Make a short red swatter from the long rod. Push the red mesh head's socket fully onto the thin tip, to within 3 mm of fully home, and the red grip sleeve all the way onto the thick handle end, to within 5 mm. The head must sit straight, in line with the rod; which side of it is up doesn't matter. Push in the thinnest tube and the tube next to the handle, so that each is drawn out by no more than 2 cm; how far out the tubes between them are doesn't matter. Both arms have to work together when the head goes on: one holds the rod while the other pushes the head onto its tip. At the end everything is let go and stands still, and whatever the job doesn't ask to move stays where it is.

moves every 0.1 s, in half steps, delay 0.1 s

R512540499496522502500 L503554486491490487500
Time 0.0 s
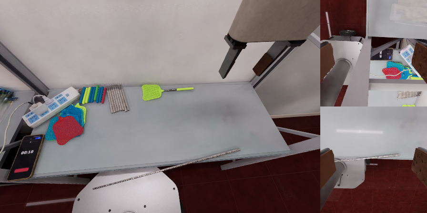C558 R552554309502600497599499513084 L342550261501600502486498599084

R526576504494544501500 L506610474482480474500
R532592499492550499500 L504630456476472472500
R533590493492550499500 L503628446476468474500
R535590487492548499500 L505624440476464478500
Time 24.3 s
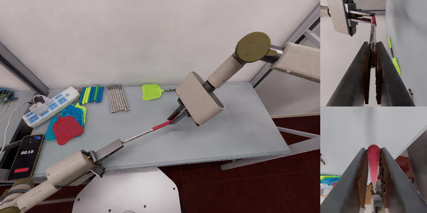C558 R516608301450583477542500409011 L473609281582501558499600500004

R481498488
R477498486
R471498483
R468498481
R462498478
R458498476
R454498474
R448498471
R444498471
R439498468 L506500501
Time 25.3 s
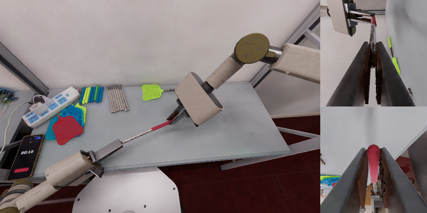C558 R515609300450584477542500409011 L472609281582501558499600500004

R435498466 L508500501
R431498464 L510498501
R425496461 L514498503
R421496459 L514498505
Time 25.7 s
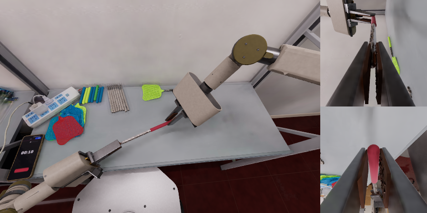C558 R514609300450584477542501409011 L471609280582501558499600500004

R416496454 L516498505
R412496454 L518498506
R414496452 L520498506
R416496452 L522498506
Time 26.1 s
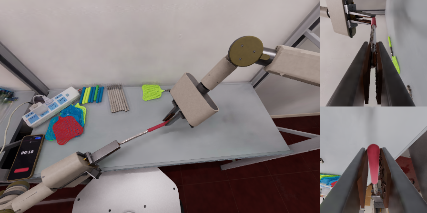C558 R513609299450583477544501410011 L470608279582500557499600500004

R500500500500500500490 L543494510
R500500500500500500488 L522494502500500498494
R451490465493498507490 L550486499
R487496485498498502490 L522490496
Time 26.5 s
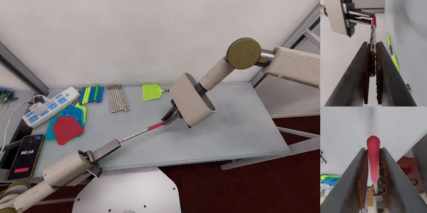C558 R510609300450584480540502409011 L471609281581501558499600500006

R491494489496500504489 L520494496500502498495
L512496499
hold
hold
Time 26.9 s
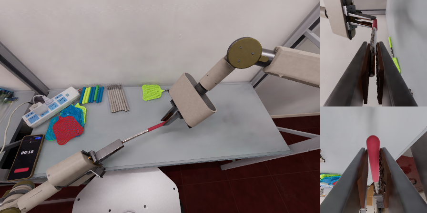C558 R510609300450584479541502409011 L473609281581500558500600500006

hold
R497496488496498504490
R496494476491494505490
R492496481494496503490
R485498489
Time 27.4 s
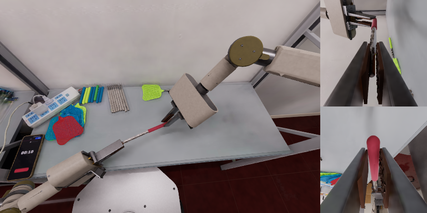C558 R510608298449582476542500409011 L474609281582500558499600500006

R483498490
R485498489
R485498489
R487500493
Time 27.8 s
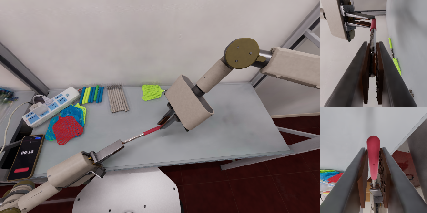C558 R506608296448582475543499410011 L474609281582500558499600501005

R485500493
R485500493
R487500493
R487500493
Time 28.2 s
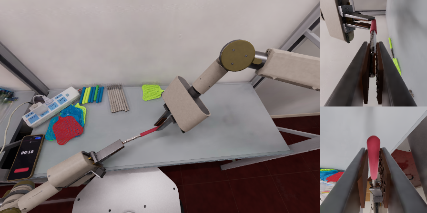C558 R503608294448582475543499410011 L474609281582500558499600500005

R487500493
R487500493
R487500491
R487500493
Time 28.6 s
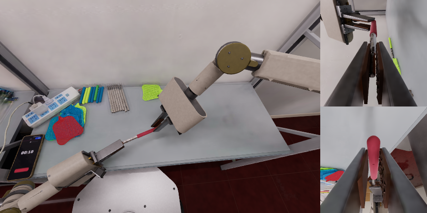C558 R501608293448582475543499410011 L474609281582500558499600500005

R485500493
R485500491
R493500493
R496500496
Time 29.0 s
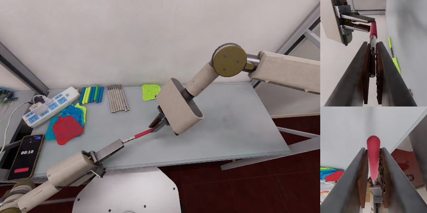C558 R499608293449582476543500409011 L473609281581501558499600500005

R496500496
R496500496
R496498496
R496498496
R496498496
R498500496
R498500496
R496498496
R496498496
R496500496
R496500496
R500498496
R502498498
L500498498500502500516
R498500496 L500498498500502500516
R498500496 L500498500500500500507
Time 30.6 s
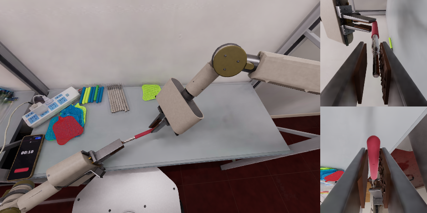C558 R499608292448582475543499410011 L473608281582500558500600500017

hold
hold
hold
L469498485500500500518
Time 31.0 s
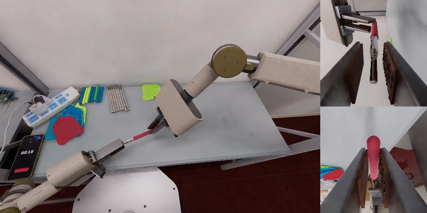C558 R498608291448581474543499410011 L474608281582500557499600500020

L438494472500500500518
L446472523488486479520
L465450579476470456514
R497498514498500498490 L469444594475466448500
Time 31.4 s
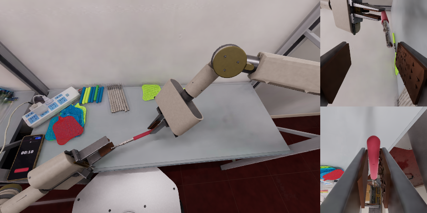C558 R498608291448581474543499410011 L465603283577494563512599495050

R494498528496500498490 L462452593475468448500
R491498533496500498490 L452464592475468448500
R493498534496500498490 L446472588475466448500
R493498534496500498490 L437486581476464450500
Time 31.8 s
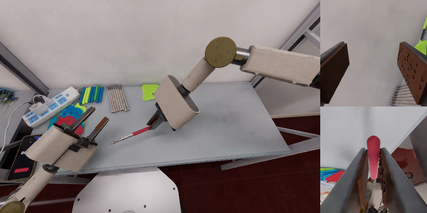C558 R497608296449581472543495410011 L455593303553482583552584485052

R491498533494500497490 L431494576476462450500
R491498533 L426508566478460450500
R491498533496500500490 L423516557480460450500
R493498534494500497490 L420530545480458452500
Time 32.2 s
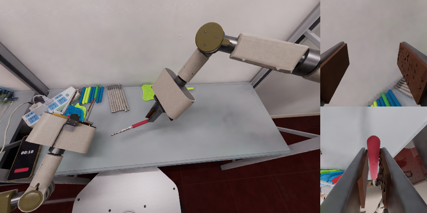C558 R496608303450581469542492410011 L438593318519483597583555493052

R493498534 L418538537482456452500
R491498533496500498490 L420546519484454454500
R491498531494500497490 L421552505484452456500
R491498533494500497490 L425558487483450460500
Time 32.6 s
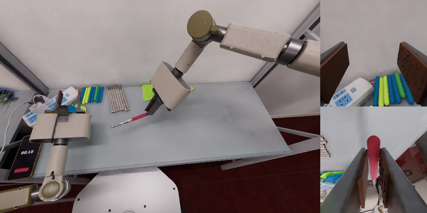C558 R495608310452581466542487410011 L419602325481496598595523520052

R491498533 L428560471485448463500
R491496533496500500490 L442556457487444467500
R493496532494500497490 L453550446487442471500
R491498533 L477530462491468483500
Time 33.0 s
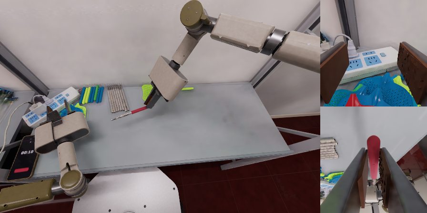C558 R494607317453580463542483411011 L403615317444516581582502557052

R489498533496500498490 L491512483498494496500
R494500520 L493506491
R496500504 L496504498
hold
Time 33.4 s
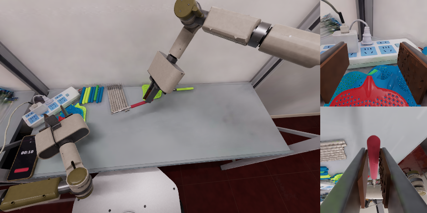C558 R492607323454580462541481411011 L401618314438520576577500564052

hold
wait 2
L496510502492510473490
L490520503485522444490
L484522501487520447485
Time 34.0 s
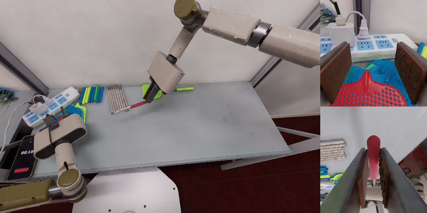C558 R492607322454580462541481411011 L402620314446532578580490559045

L482526498488516457488
L488522499494508477487
L488512501498500496490
L500510500500500500495
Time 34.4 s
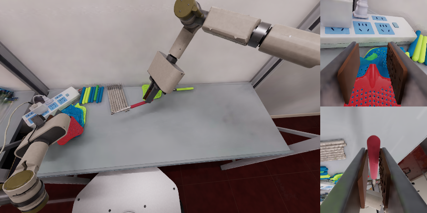C558 R492607322454580462541481411011 L399624314464549580581474553027

L500508500
L500504498500500500475
L500502500498500500476
L500500500500500500493
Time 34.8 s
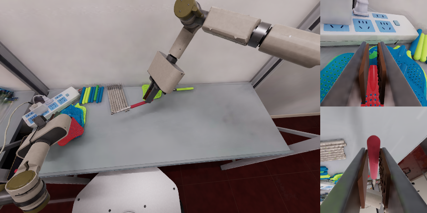C558 R492607322454580462541481411011 L399626314464549580581473553008

L500500500500500500493
L500500500500500500493
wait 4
L502488496
L507478495
L525460490
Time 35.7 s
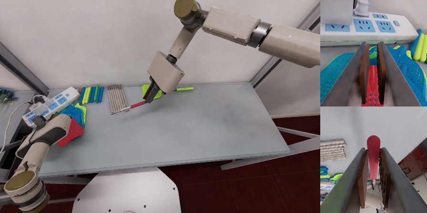C558 R492607322454580462541481411011 L399624313464549580581473553008

L541444488
L552462501498522518493
L553484513497542536493
L545494512496544542493
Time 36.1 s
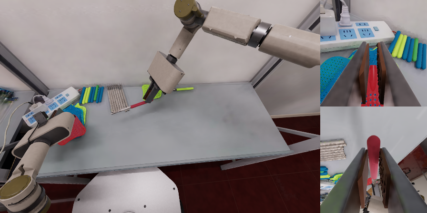C558 R492607322454580462541481411011 L409615313469546583588482543008

L543492510498542544493
L546490506502540544493
L546490502504540545493
L546490500504540547493
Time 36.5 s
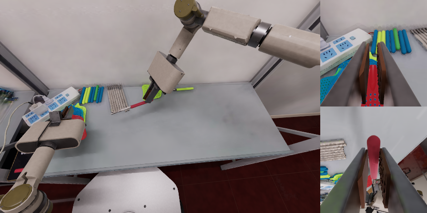C558 R492607322454580462541481411011 L419613315483538591598514512008

L546490498506538549493
L547490494508536549493
L547490490510534549493
L547490486512534549493
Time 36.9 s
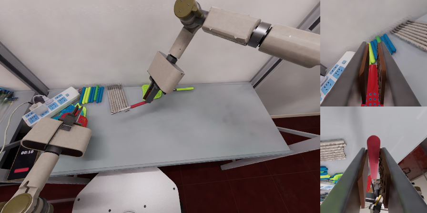C558 R492607322454580462541481411011 L429610314497529596586550487008

L550490484512534549493
L548492480514532549493
L548492478516530550493
L549494474518530550493
